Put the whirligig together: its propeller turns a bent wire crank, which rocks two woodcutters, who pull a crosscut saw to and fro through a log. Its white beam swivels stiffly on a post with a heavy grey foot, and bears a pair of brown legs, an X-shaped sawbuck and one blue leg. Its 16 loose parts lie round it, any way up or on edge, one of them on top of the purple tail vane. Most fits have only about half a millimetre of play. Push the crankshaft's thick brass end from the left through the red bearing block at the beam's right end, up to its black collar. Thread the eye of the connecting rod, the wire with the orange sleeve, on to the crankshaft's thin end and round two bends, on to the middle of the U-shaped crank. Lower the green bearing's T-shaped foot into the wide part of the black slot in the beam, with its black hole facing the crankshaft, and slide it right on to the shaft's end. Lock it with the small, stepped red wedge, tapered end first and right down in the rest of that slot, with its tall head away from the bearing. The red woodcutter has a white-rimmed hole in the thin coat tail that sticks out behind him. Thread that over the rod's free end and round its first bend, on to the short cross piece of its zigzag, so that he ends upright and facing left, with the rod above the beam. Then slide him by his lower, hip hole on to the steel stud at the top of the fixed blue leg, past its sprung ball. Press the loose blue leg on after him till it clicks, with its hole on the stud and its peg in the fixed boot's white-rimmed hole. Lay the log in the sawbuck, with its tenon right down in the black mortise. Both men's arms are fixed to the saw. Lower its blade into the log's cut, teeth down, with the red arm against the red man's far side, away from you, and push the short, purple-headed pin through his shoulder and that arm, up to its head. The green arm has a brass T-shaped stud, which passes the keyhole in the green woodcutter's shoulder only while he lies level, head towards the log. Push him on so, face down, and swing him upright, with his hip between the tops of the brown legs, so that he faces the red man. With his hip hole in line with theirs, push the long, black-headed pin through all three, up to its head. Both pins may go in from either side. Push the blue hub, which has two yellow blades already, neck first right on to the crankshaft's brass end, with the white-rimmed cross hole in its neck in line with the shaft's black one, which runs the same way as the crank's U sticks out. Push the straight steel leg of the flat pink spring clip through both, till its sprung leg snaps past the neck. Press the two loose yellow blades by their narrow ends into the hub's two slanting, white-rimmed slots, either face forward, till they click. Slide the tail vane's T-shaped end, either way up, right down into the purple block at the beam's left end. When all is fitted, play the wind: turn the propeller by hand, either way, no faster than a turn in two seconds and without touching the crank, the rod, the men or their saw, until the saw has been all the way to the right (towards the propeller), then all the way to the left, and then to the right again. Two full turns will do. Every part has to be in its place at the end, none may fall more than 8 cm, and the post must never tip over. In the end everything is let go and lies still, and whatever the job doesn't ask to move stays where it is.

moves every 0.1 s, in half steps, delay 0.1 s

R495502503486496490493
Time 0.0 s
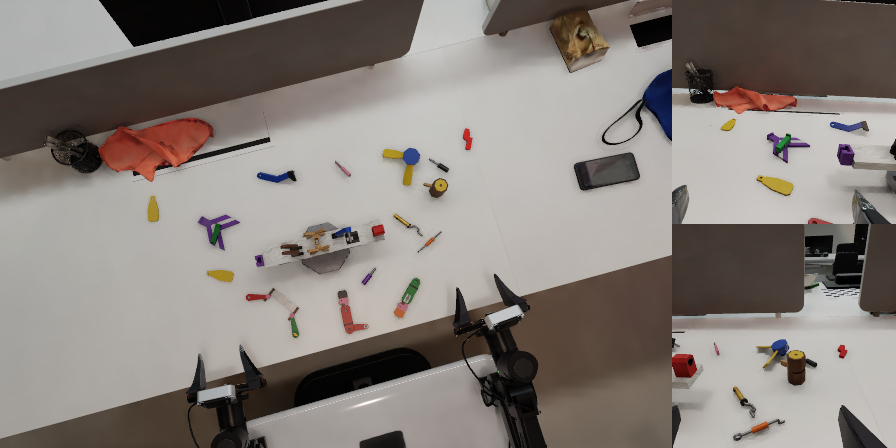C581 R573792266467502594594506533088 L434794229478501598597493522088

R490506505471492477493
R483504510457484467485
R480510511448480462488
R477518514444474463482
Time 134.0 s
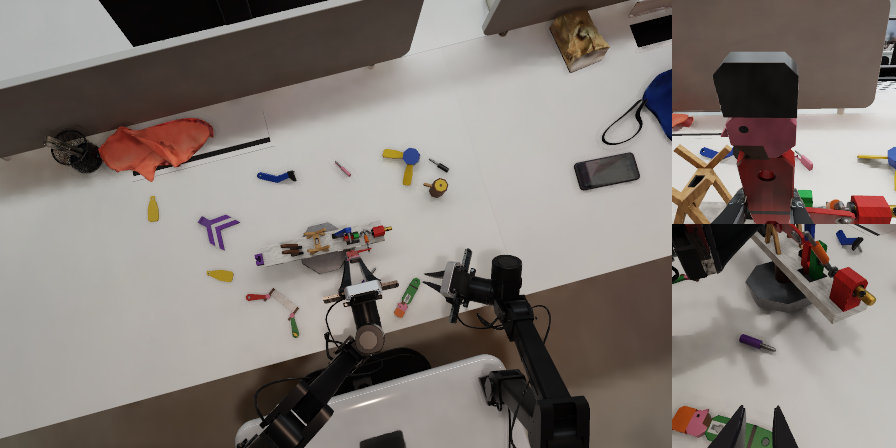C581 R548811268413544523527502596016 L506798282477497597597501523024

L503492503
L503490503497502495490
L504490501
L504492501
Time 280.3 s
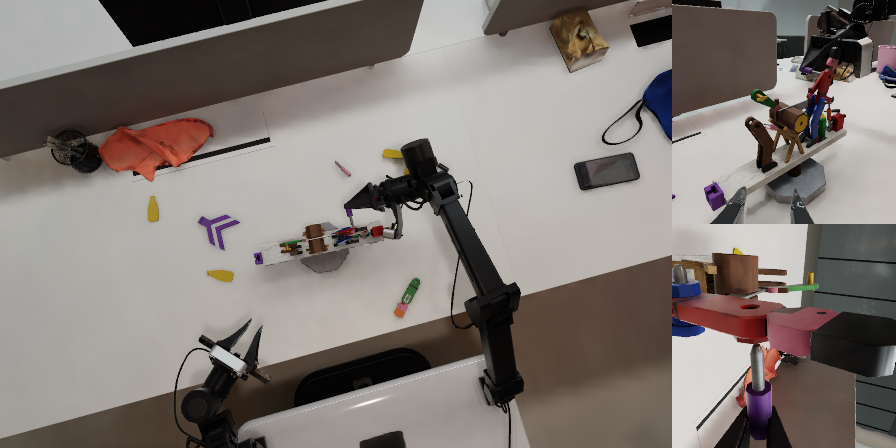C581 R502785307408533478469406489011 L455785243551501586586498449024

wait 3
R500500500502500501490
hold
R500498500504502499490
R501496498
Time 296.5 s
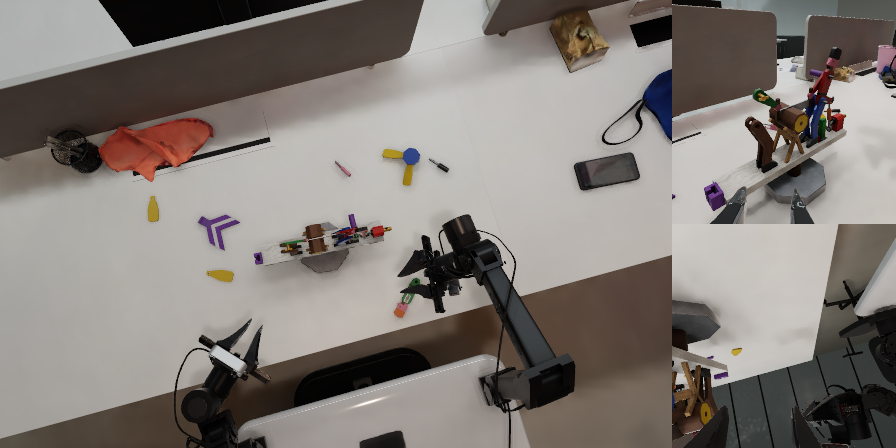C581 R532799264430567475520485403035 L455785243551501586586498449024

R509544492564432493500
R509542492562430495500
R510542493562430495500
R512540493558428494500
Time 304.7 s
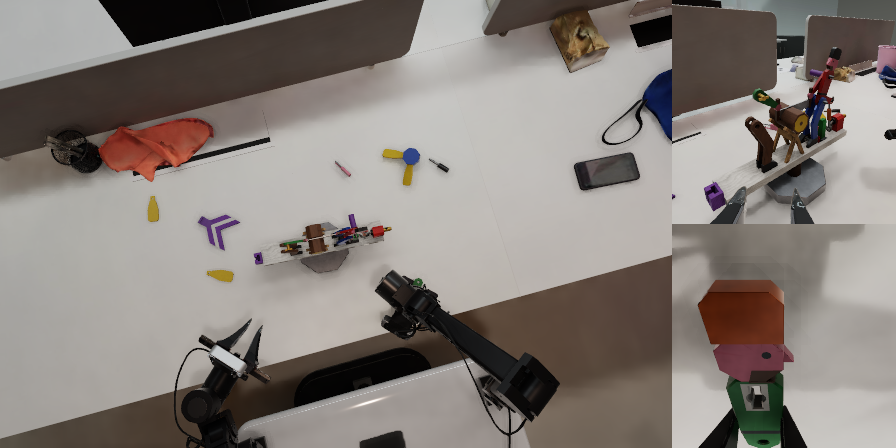C581 R545828263514596522414501550023 L455785243551501586586498449024

R497498503
hold
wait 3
R486500506509512507490 L492486514493498502500
R472500511517524513490 L484472529488494505500
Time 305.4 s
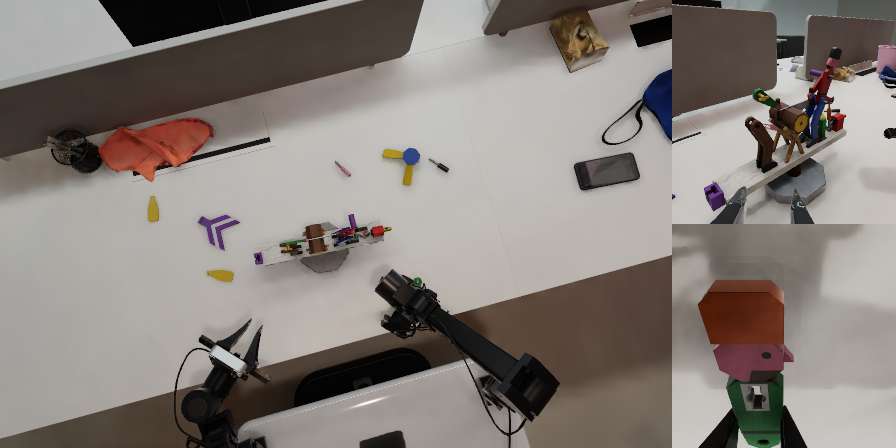C581 R544828263513596523414499551023 L454784244551502586586498449024

R449498517528542525490 L479462531483492508500
R438498520536556533490 L477464529479490507500
R428494519537562544490 L481462522477492508500
R426488518536564550490 L485462515474492509500
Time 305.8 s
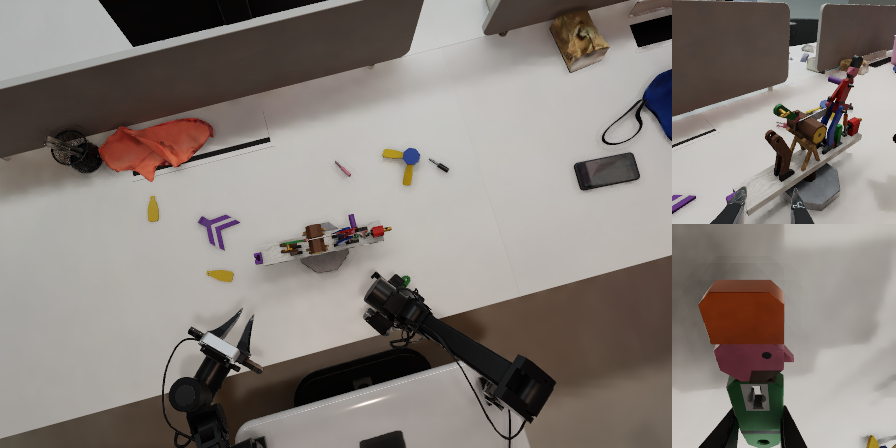C581 R533827265504592540434473570023 L450775250545513588589497454024

R426482512532564557490 L492464500474494511500
R427480508529562560490 L495466490474494511500
R429478502524560563490 L498468479471496513500
R431474501521558566490 L500468471471496513500
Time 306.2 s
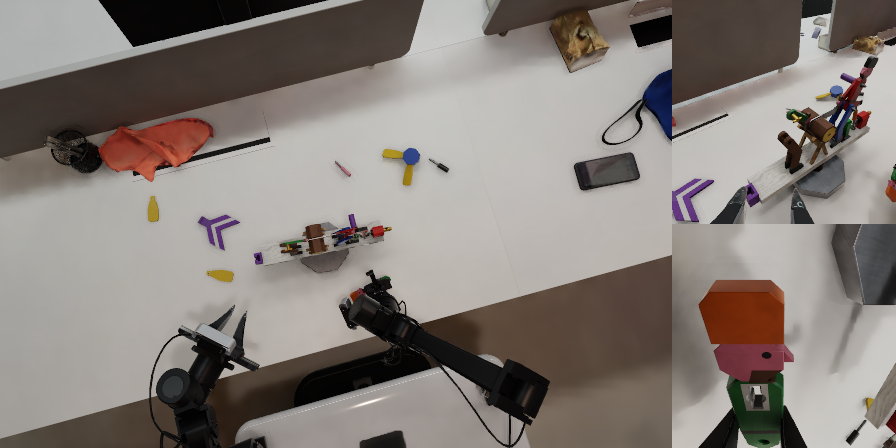C581 R519825266491583556477444579023 L449765249541529587591498458024

R433472495517556571490 L502474465476498512500
R434468491515554573490 L504482466478500510500
R437466486510552576490 L504494478486500506500
R440464485507550577490 L503502488493500502500
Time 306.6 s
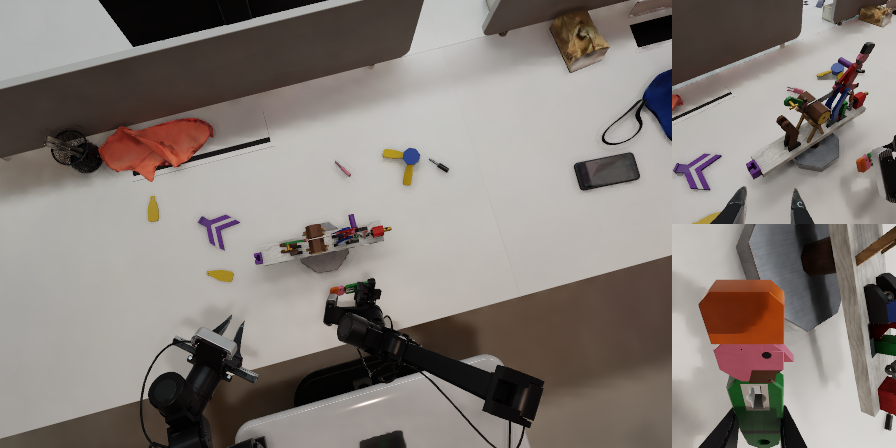C581 R507820263478571567527438574023 L449760244538541583591499459024

R441462487502548580490 L499506496
R440460491500546581490
R438458507497544582490
R434456519495542584490
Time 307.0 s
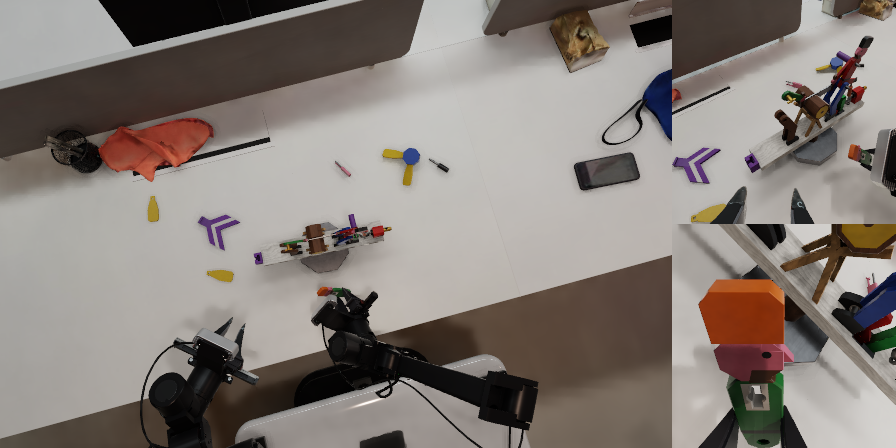C581 R496815260467559574569461562023 L449761244538542582591499459024

R434450527494540586490
R434448527492536585490
R438448526490534587490
R440446527487532588490
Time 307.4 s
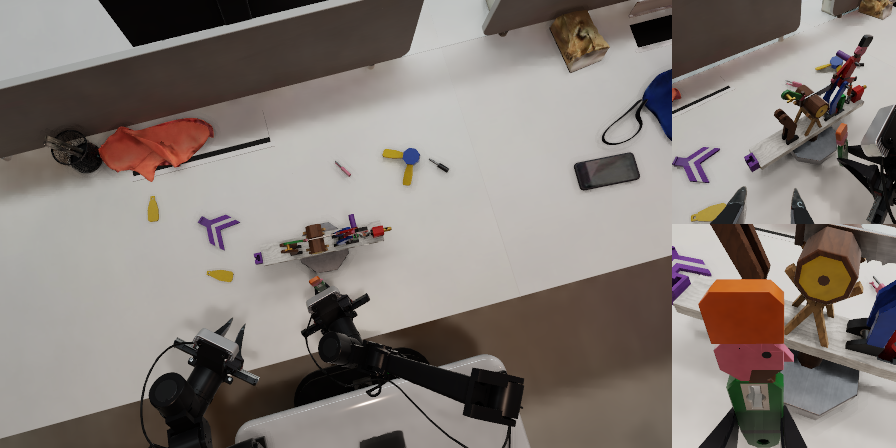C581 R484808265458545579589504545023 L449761243538542582591499459024

R447444526487530588490
R451444526487528588490
R457444525485526587490
R460444524485524589490
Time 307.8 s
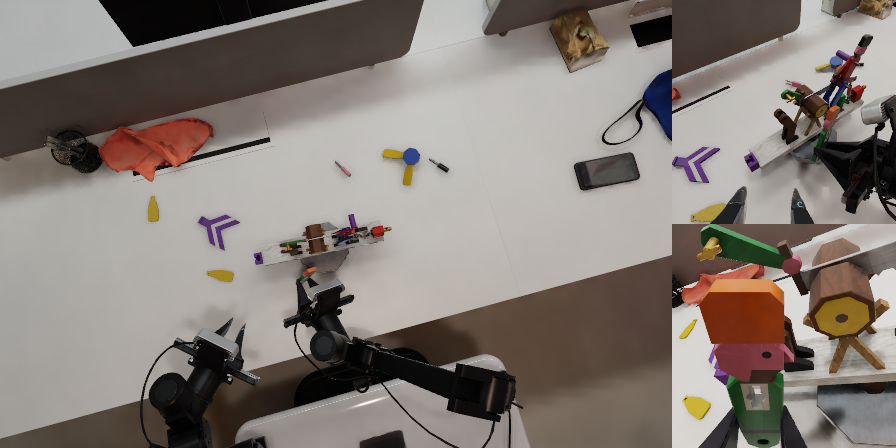C581 R474801268453529583581551528023 L449761243538542582591499459024

R464444523482522591490
R469444520482518591490
R474446519483516589490
R476448518483514587490
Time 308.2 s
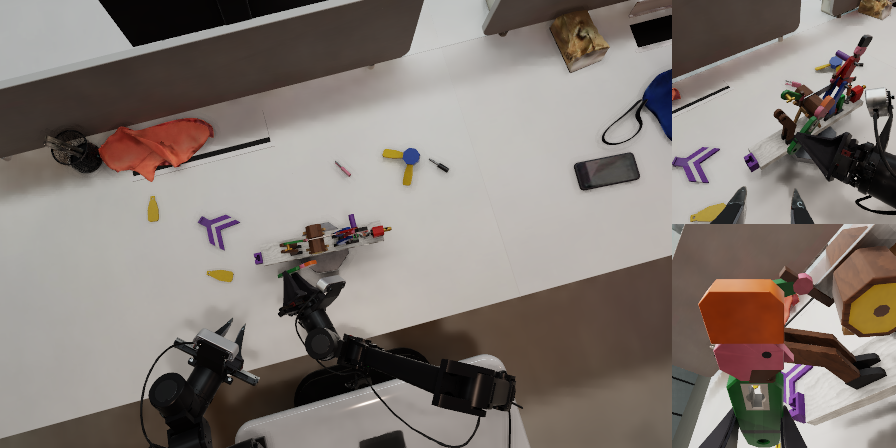C581 R468793272451514586546588512023 L449761243538542582591499459024

R484454514486510579490
R490458512488508570490
R493466517492506550490
R495474524495504532490
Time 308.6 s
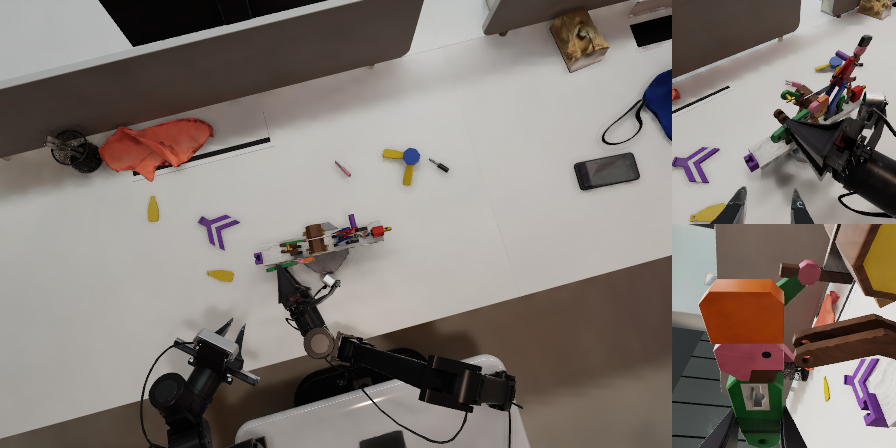C581 R465788274453502588509600503023 L449761243538542582591499459024

R496480530499502518490
R495484532499500510490
R494486519500498506490
R496490507
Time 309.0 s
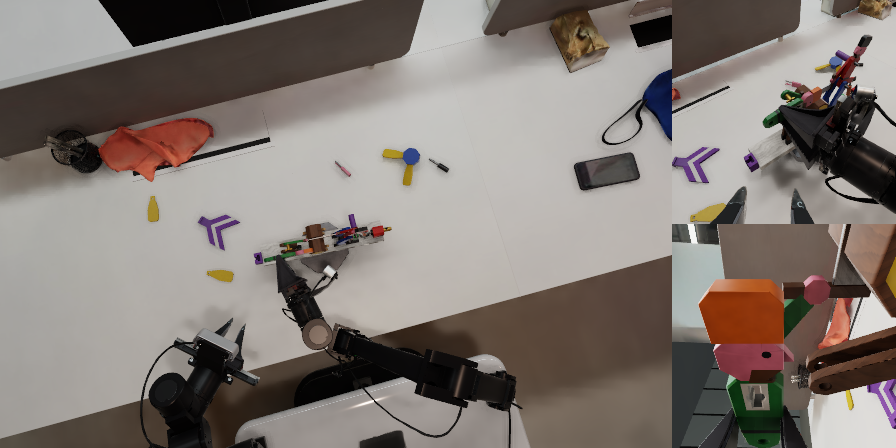C581 R464786280454500589503600502023 L449761243538542582591499459024

R498494499
R499494498
R499492498
R499492498
R499492498
R499494498
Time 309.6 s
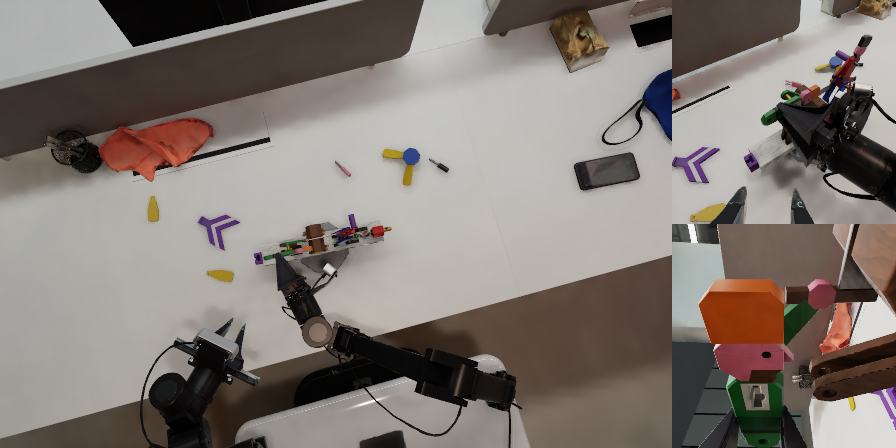C581 R464786280454500589502600502023 L449761243538542582591499459024

R500496500
R500498500
hold
hold
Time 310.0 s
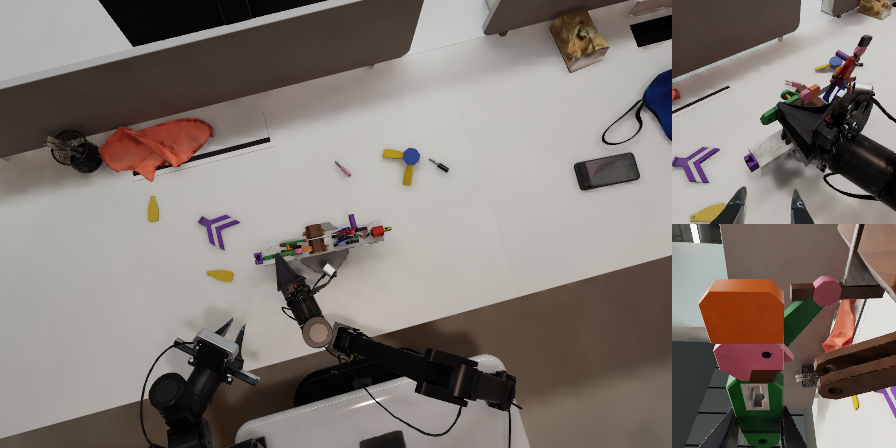C581 R464786280453499588501600502023 L449761243538542582591499459024

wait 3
R500500500498502499490
hold
R500500500496502499490
hold
hold
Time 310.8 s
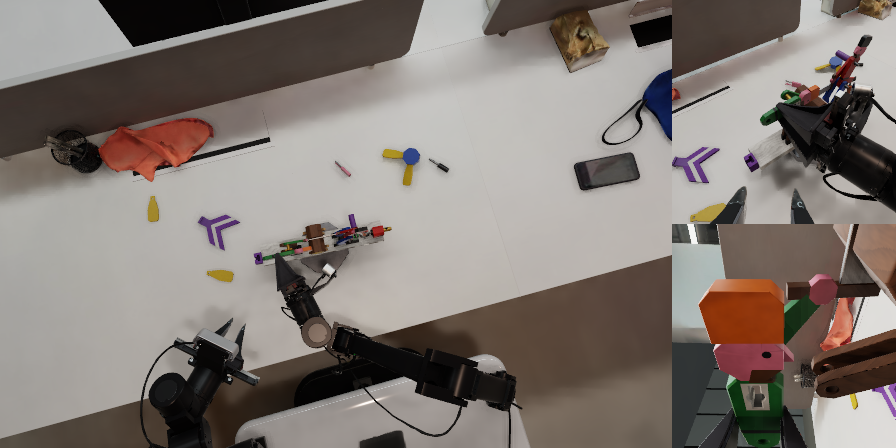C581 R464786280454501589502600500023 L449761243538542582591499459024

R502494501498500501490
R502494501
R500496500496500501490
hold
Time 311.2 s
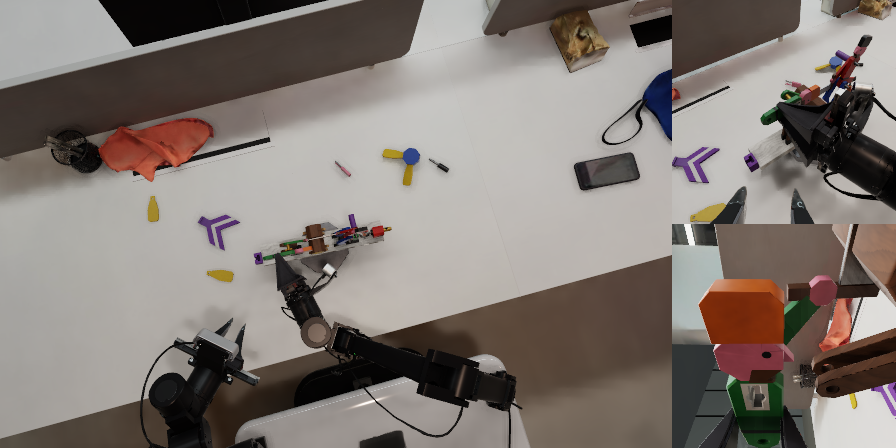C581 R464786280454501589501600499023 L449761243538542582591499459024

hold
R499500502496500499490
R499498502
hold
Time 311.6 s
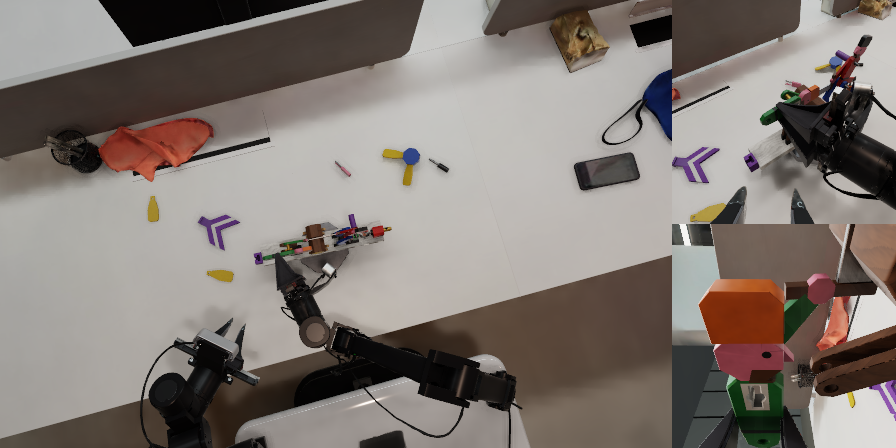C581 R464786280454503589502600497023 L449761243538542582591499459024

hold
R500502500496500499490
hold
hold
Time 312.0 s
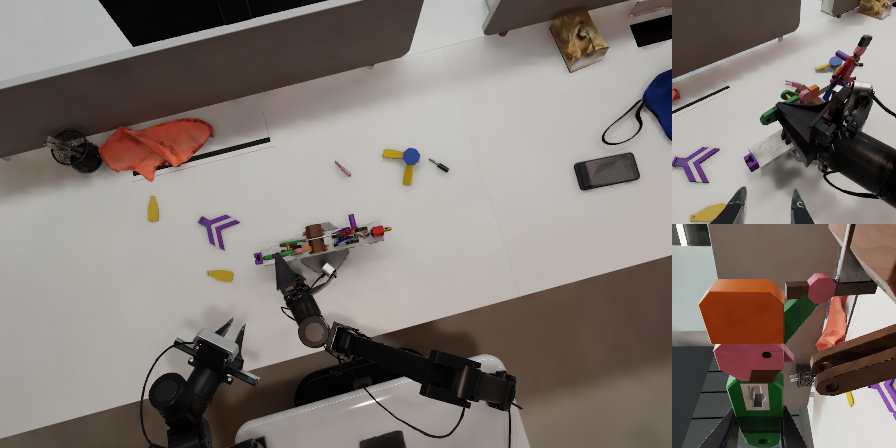C581 R464786280454505589502600496023 L449761243538542582591499459024

R499500502496500501490
hold
hold
hold
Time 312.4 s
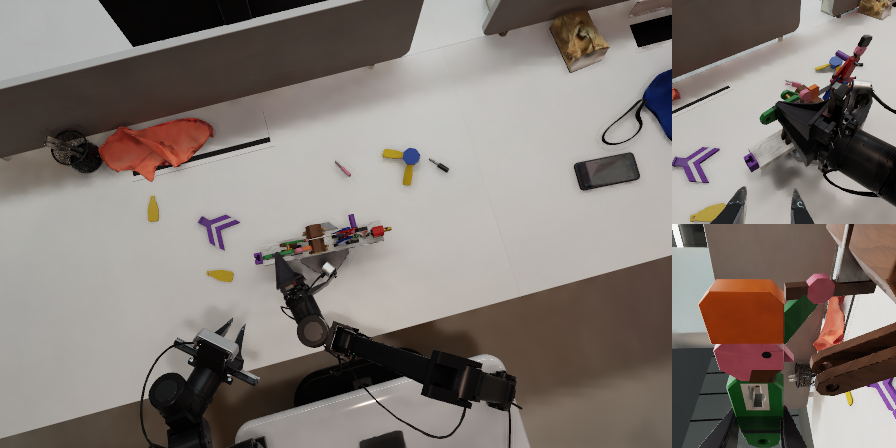C581 R464786280454506589502600494023 L449761243538542582591499459024

R500500500496500499490
R499498502
R499498504
R498500506
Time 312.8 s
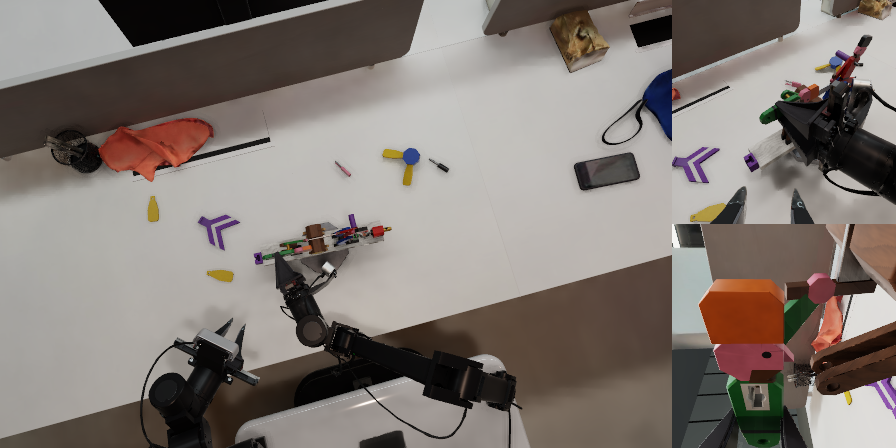C581 R464785280454507589502600493023 L449761243538542582591499459024

R498500506
R499500504
R499502504
R499502504
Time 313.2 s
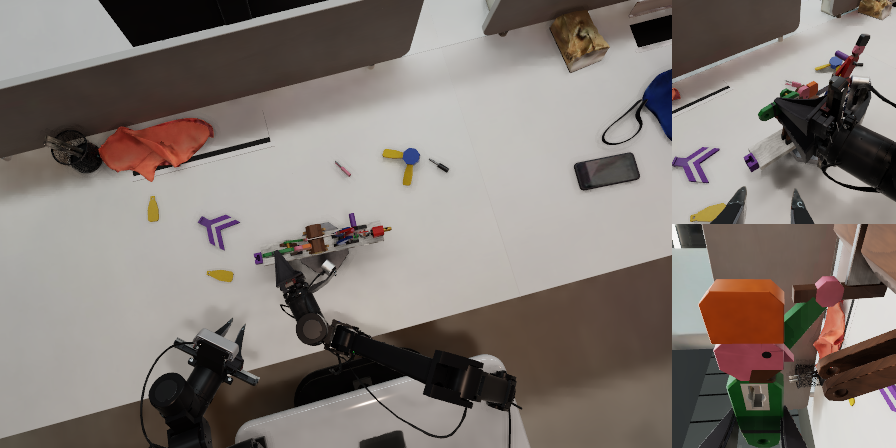C581 R464785281454507589502600493023 L449761243538542582591499459024

R498502506
R498504506
R496504505
R497506503
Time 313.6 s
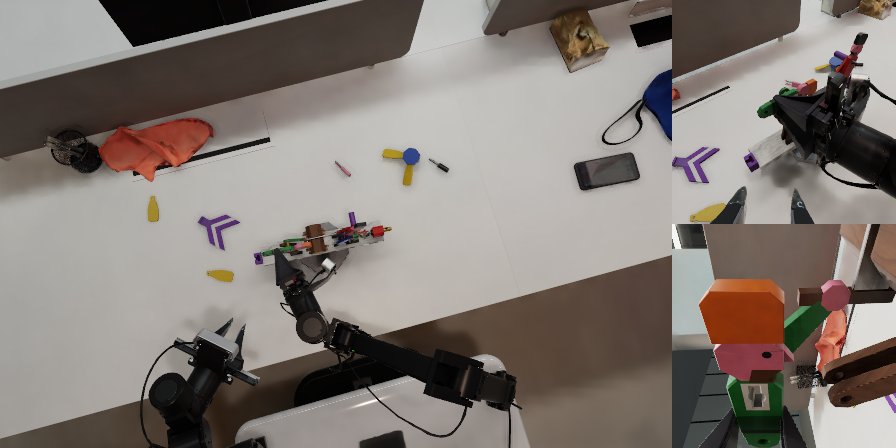C581 R464784282454507589501600493023 L449761243538542582591499459024

R497506503
R496508505
R496508505
R497510503
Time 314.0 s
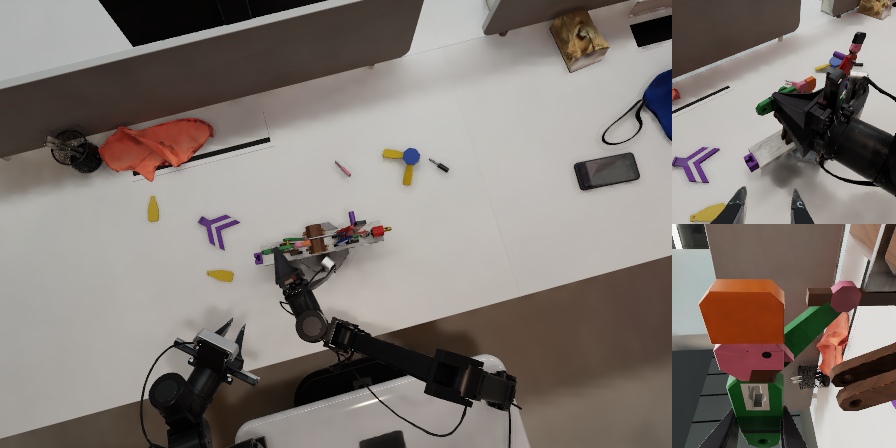C581 R463783283454506589501600493023 L449761243538542582591499459024

R498512501
R498512501
R498512501
R498510501
R499508502
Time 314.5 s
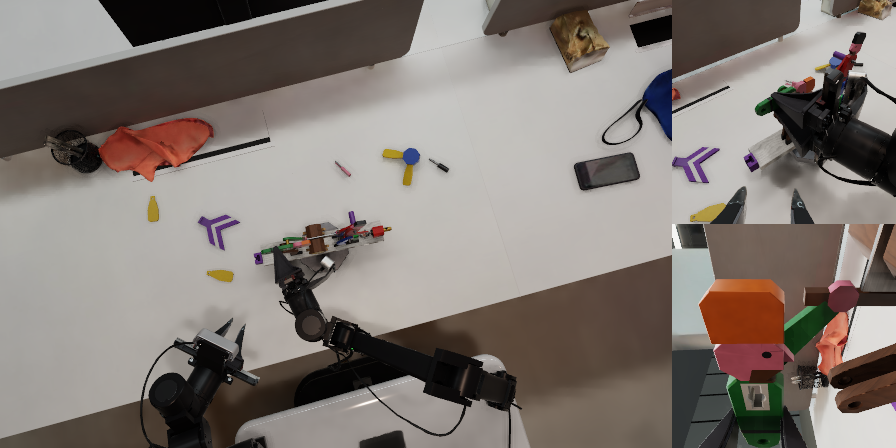C581 R463784283454507589502600493023 L449761243538542582591499459024

R500504500
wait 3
R502500501
R502498501498500501490
hold
R500496500
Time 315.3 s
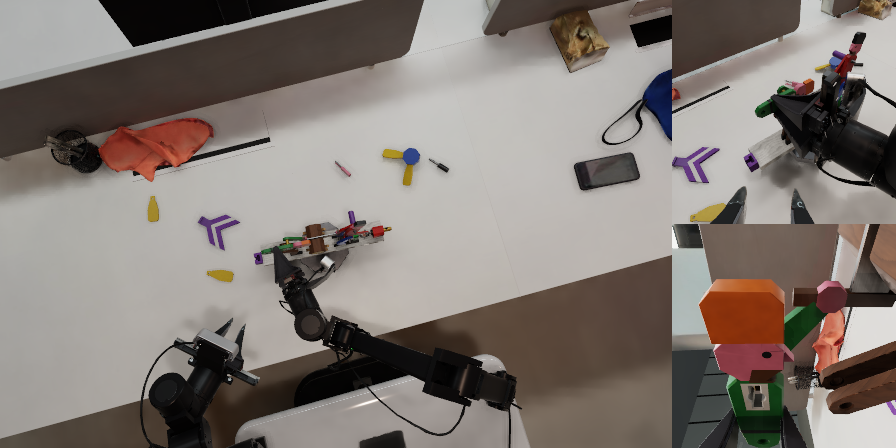C581 R463785283454508588502600492023 L449761243538542582591499459024

R500494500
R499494502
R499494504
R501494502
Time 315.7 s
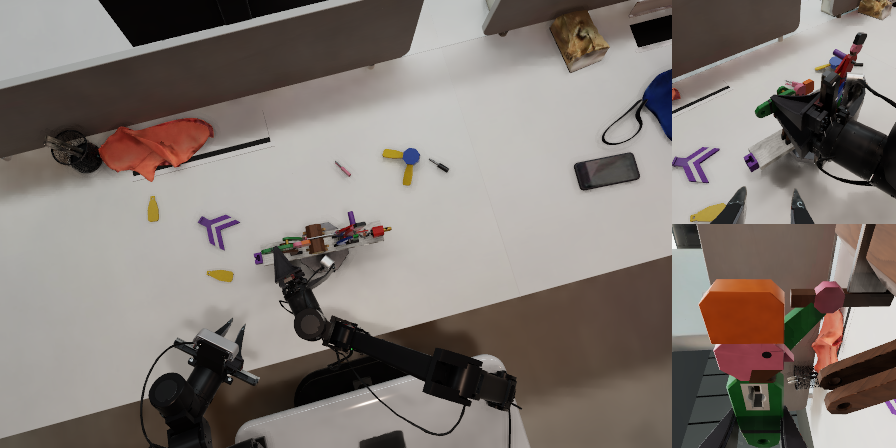C581 R463785283454508589502600492023 L449761243538542582591499459024

R500496500
hold
hold
hold
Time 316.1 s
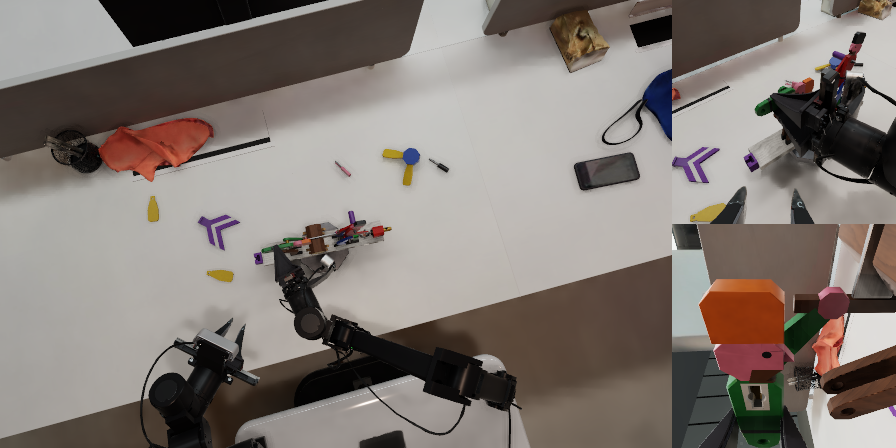C581 R463784284454508588502600492023 L449761243538542582591499459024

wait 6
R499500502
R499500504498500501490
R498500506
R497500510
R499500510
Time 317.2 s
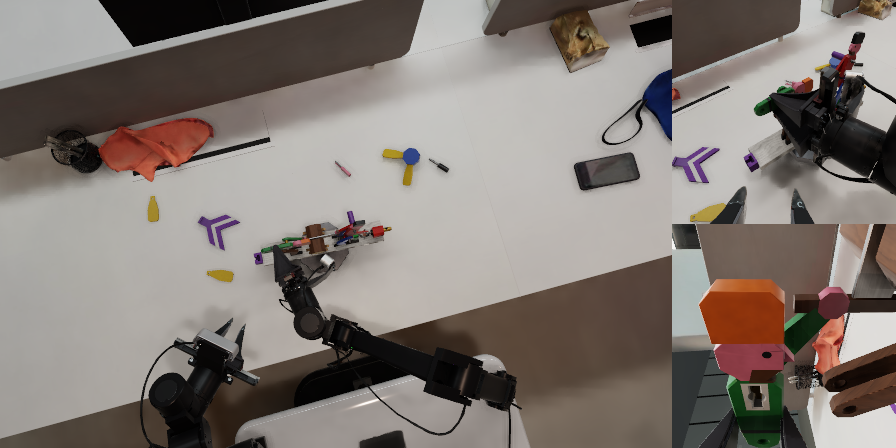C581 R463784284454509588501600491023 L449761243538542582591499459024

R499502510498500501490
R498504508
R498504506
R499504504
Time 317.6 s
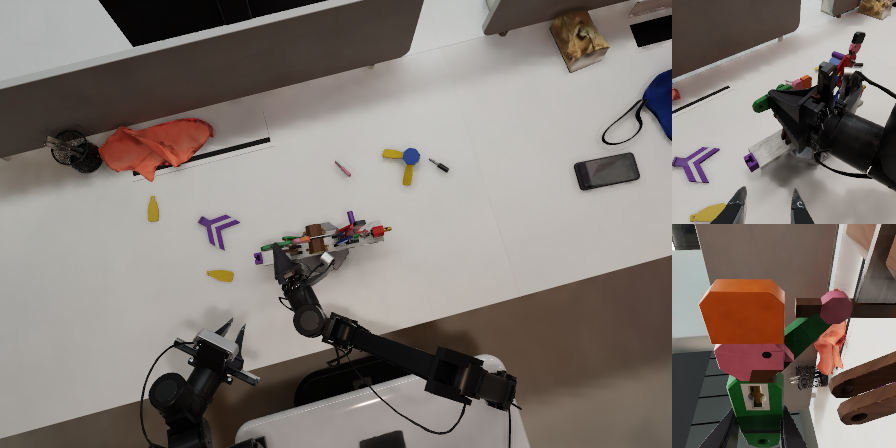C581 R463784285454509588500599490023 L449761243538542582591499459024

R499504504
R499504504
R499504504
R499506502
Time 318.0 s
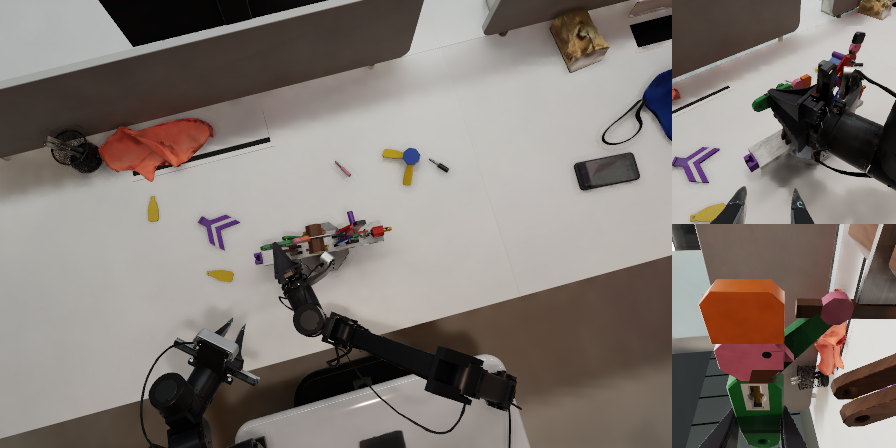C581 R463784285454509588500599490023 L449761243538542582591499459024

R500504500
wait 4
R499500502
hold
R499498502498500501490
hold
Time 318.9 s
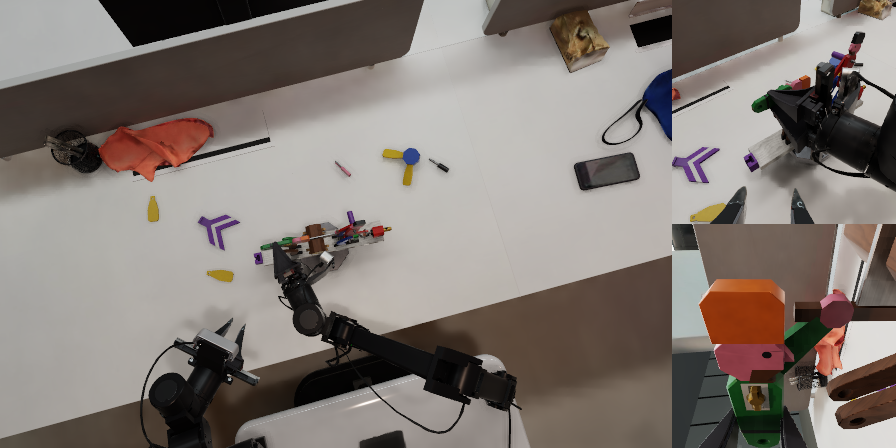C581 R463784285454510588500599489023 L449761243538542582591499459024

hold
hold
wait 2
R500500500503500490490
R500502500505500483490
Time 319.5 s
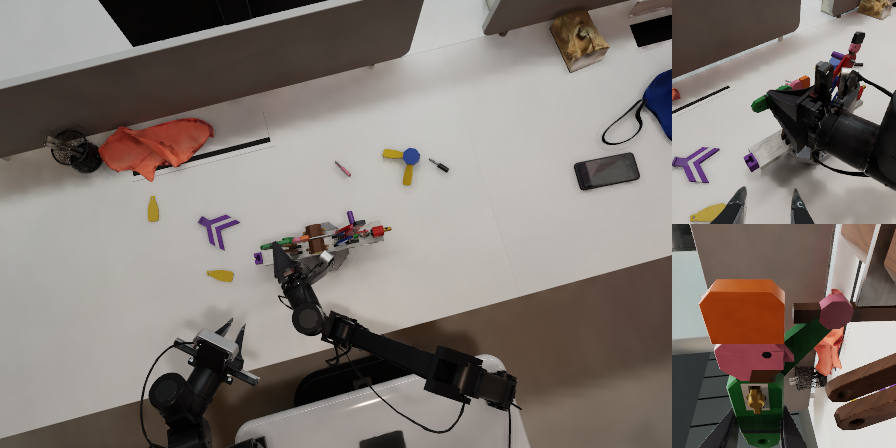C581 R462784286454511588501599489023 L449761243538542582591499459024

R500504500507500477490
R500504500505500474490
R501506498505500474490
R502506499505500474490
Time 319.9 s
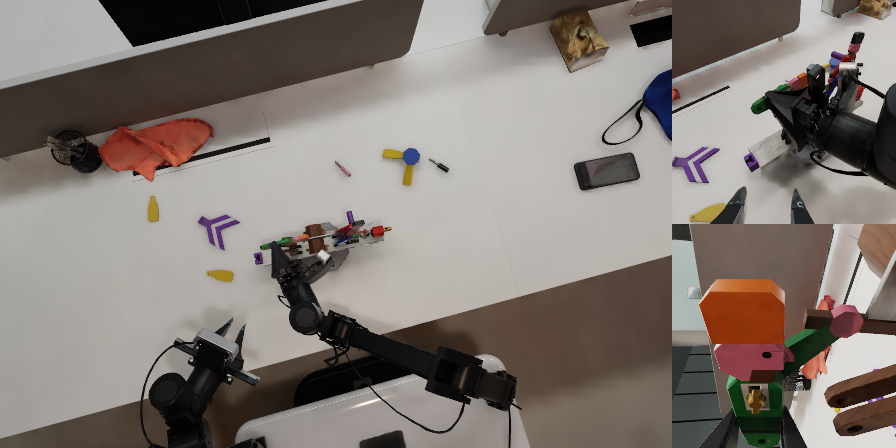C581 R462785286455515588515598491023 L449761243538542582591499459024

R505506497509500469490
R505506495512500466490
R508508494517500461490
R508506494518500457490
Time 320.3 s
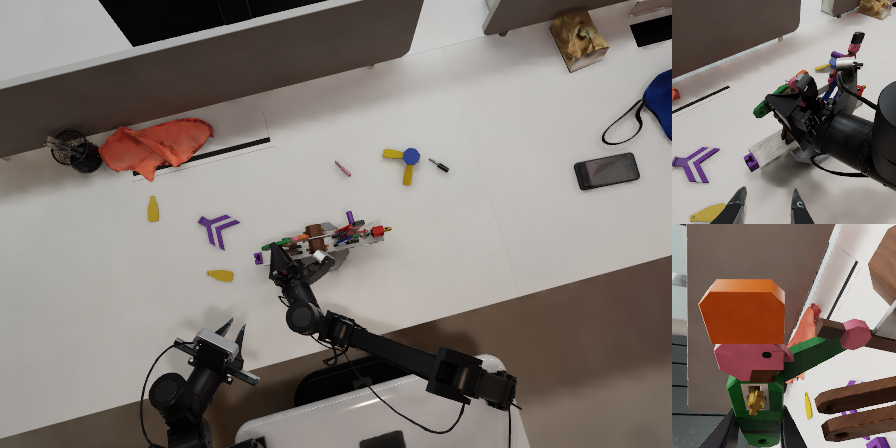C581 R463786285457518588534594498023 L449761243538542582591499459024

R508506494515500463490
R507508496509502467490
R507506498508502471490
R506504500508502471490
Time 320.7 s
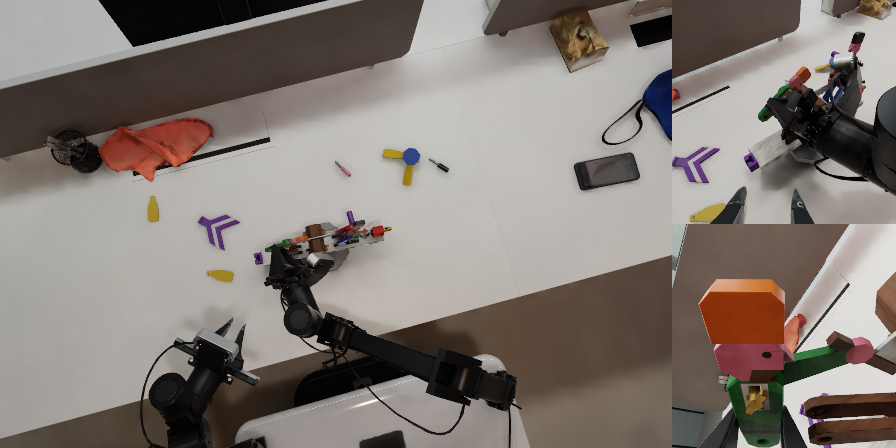C581 R463787285460520590552585504023 L449761243538542582591499459024

R506508500506502471490
R506508500506502471490
R505510497504502478490
R503508497503502488490
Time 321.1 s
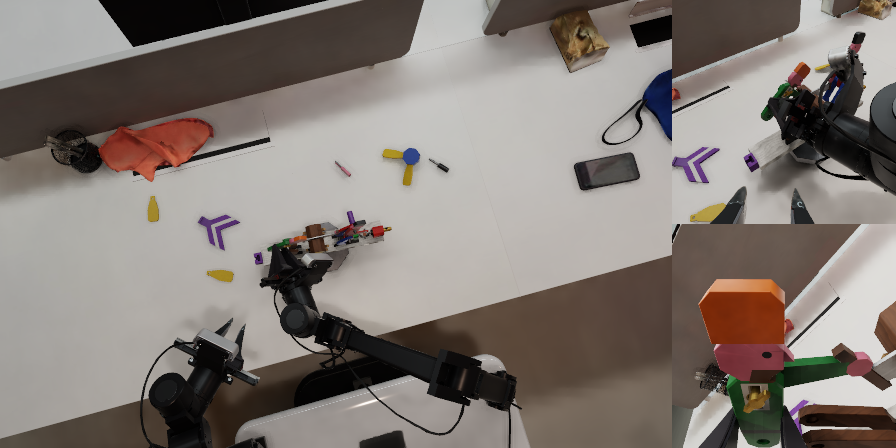C581 R464788285463523590564577507023 L449761243538542582591499459024

R502504499
R502504499
R502504499
R502504499
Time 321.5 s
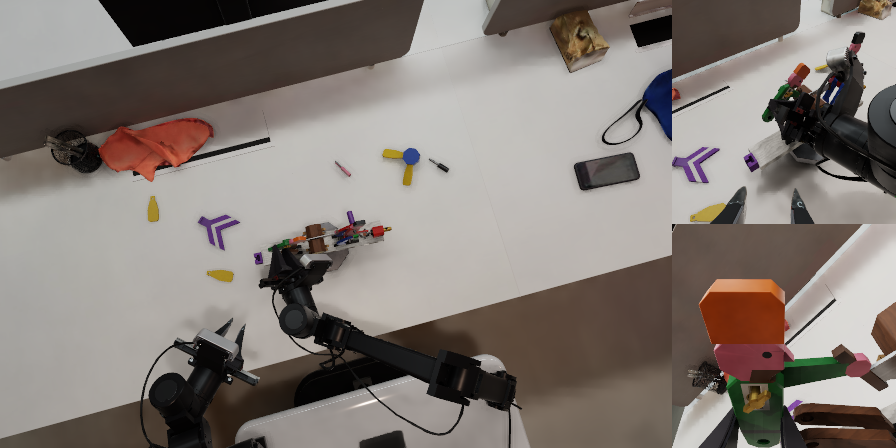C581 R464788285464523590565575507023 L449761243538542582591499459024

hold
hold
hold
hold
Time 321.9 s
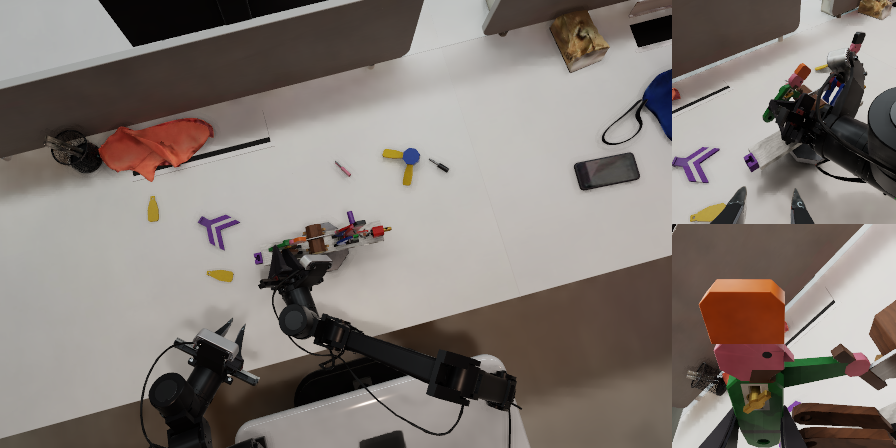C581 R464788285464523591566575507023 L449761243538542582591499459024

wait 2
R500502500501500496490
R500502500503498490490
R502502501503498488490
R502502501504498487490
R502502501504498487490
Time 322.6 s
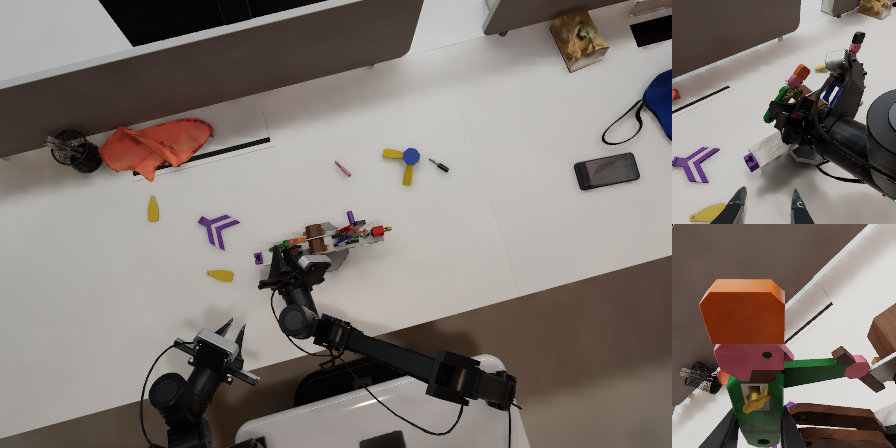C581 R464789285465523591570571509023 L449761243538542582591499459024

R502502501504498485490
R502504501504500485490
R502504501506500487490
R500500500504500493490
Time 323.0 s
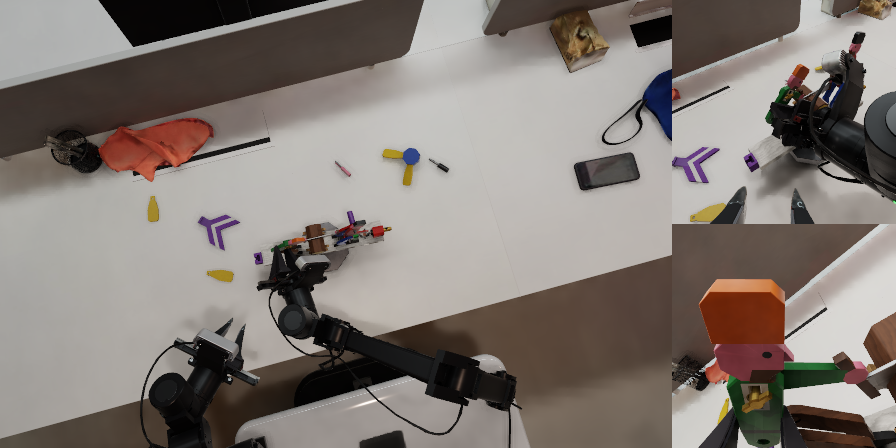C581 R465790285466523591575565511023 L449761243538542582591499459024

hold
hold
hold
R504502501503498488490
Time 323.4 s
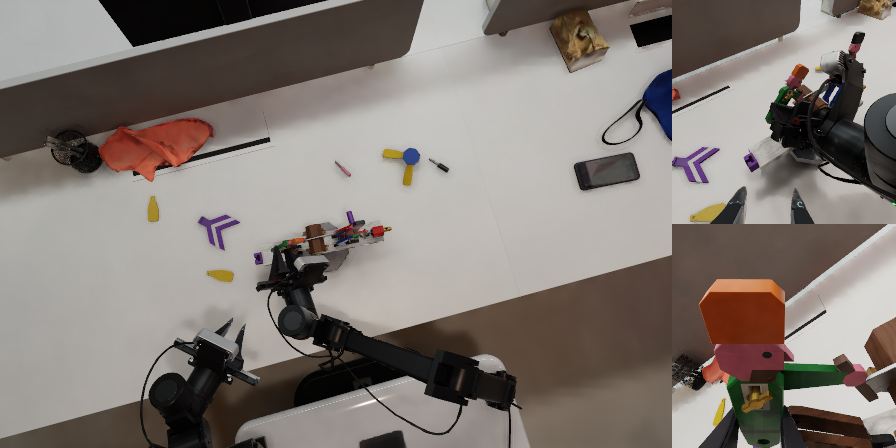C581 R465789285467523591576564512023 L449761243538542582591499459024

R506502502506498479490
R508504502505498474490
R510506503506502473490
R512508503504504472490
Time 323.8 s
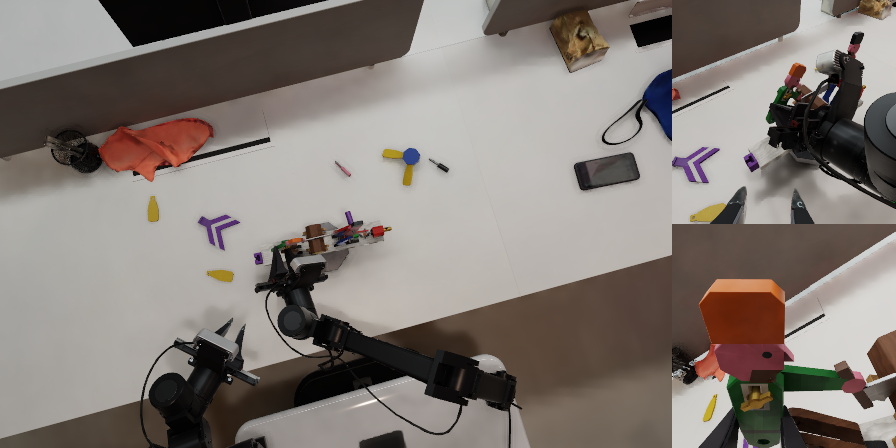C581 R465789285466523591582555516023 L449761243538542582591499459024

R513508504504504472490
R515510504504504470490
R519510506507506469490
R521510506507508469490
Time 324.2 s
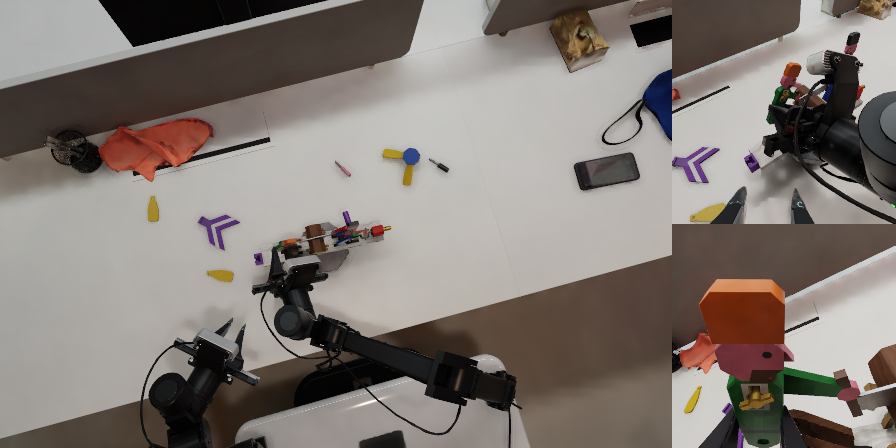C581 R464789284468525591588544519023 L449761243538542582591499459024

R525512507507510469490
R526512510505510476490
R526510512503510482490
R526510512502510486490
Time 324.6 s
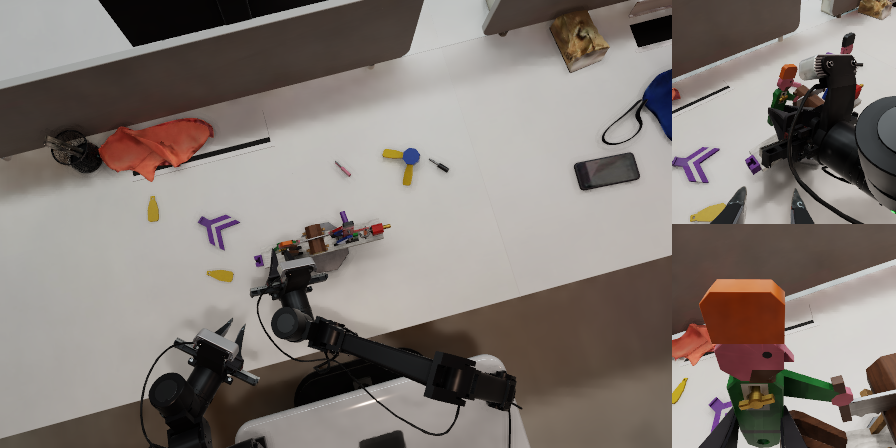C581 R464789283469525592591535521023 L449761243538542582591499459024

R524510511501512488490
R524510511501512490490
R524510511501512490490
R524510511500510492490
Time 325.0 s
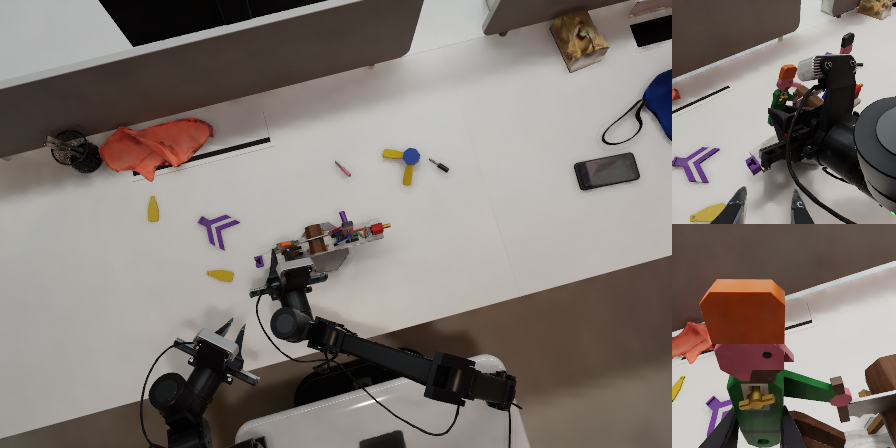C581 R466790284473526593593531518023 L449761243538542582591499459024

R507504506
R503502503
R503502503
R503502503
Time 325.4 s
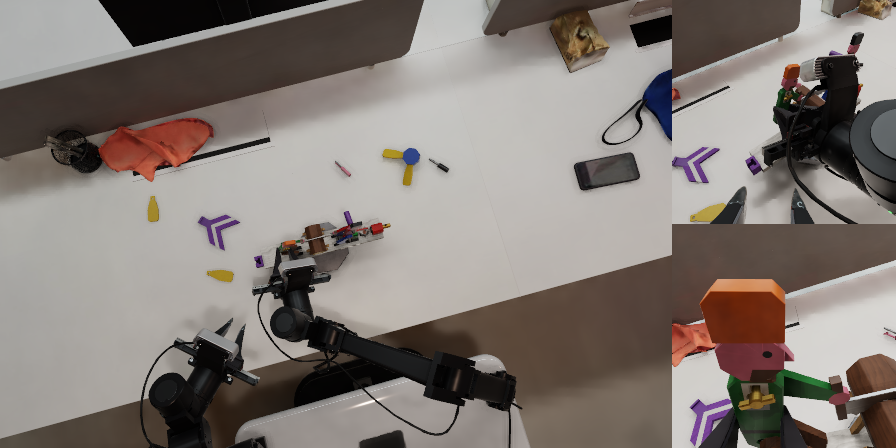C581 R466790284474526593594531518024 L449761243538542582591499459024

R503502503
R503502503
R503502503
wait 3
R500500500
R499500498
R499500498500500500514
R499500498500500500512
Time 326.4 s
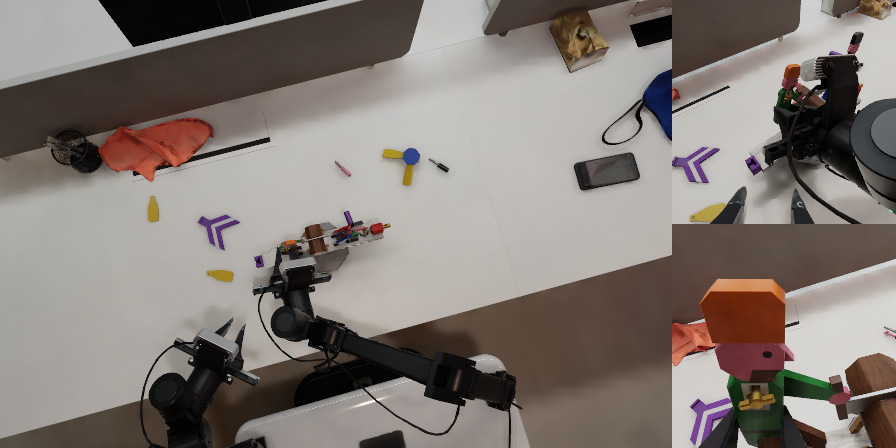C581 R466791284474526593594531518024 L449761243538542582591499459024

R499498498500500500510
R481490486500494506500
R476488483502492509500
R477488485502492509500
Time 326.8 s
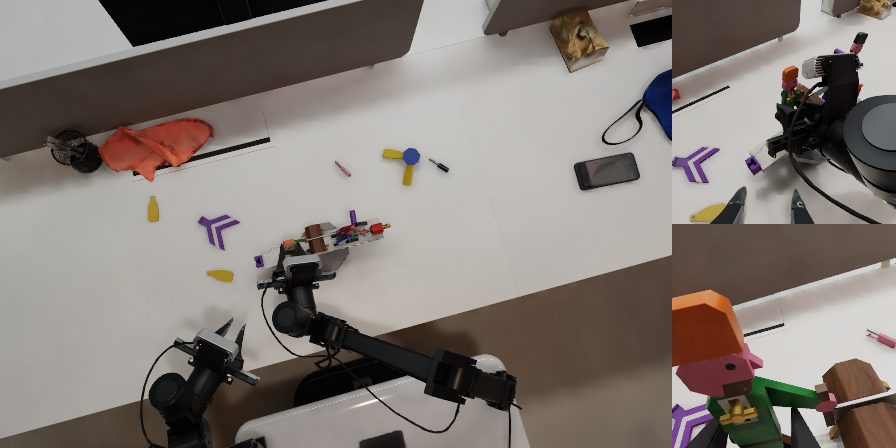C581 R469792286478527594595528514034 L449761243538542582591499459024

R484488477500494506500
R493490473
R499492475
R504488480
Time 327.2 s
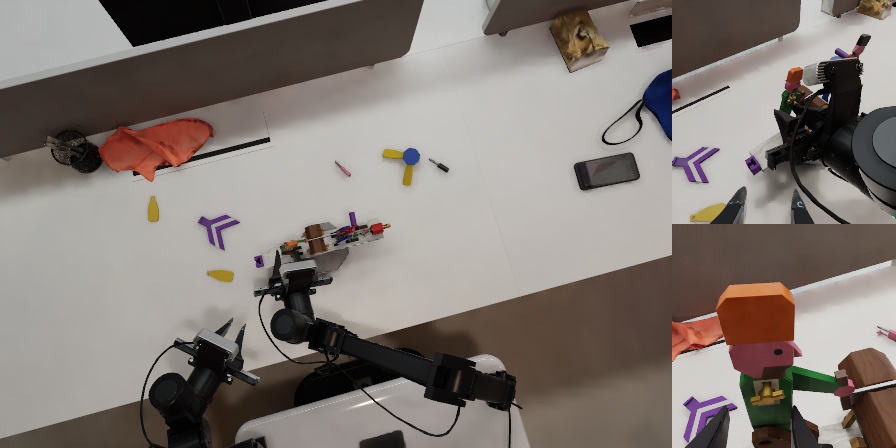C581 R467791282475527593594528517034 L449761243538542582591499459024

R507488483
R507490481
R506490481
R505490483
